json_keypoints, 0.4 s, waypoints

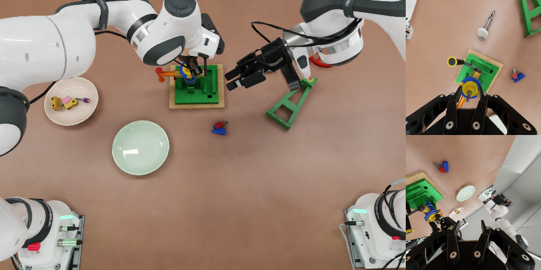R 352 -55 283, -29 86 -41, -82 0 57, 60. L 479 59 162, 16 -1 -99, -89 -44 -14, 49. Camera -66 13 1039, 33 1 -94, -2 -100 -2
{"right": {"points": [387.4, -158.8, 332.2, 385.3, -55.0, 259.9, 319.6, -55.4, 305.5]}, "left": {"points": [460.2, 60.7, 280.0, 448.9, 43.8, 156.8, 509.7, 74.0, 166.2]}}

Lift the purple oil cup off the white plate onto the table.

{"right": {"points": [387.4, -158.8, 332.2, 385.2, -55.1, 260.0, 319.9, -55.4, 305.4]}, "left": {"points": [458.9, 64.0, 283.3, 447.9, 47.3, 160.1, 508.8, 77.6, 169.7]}}
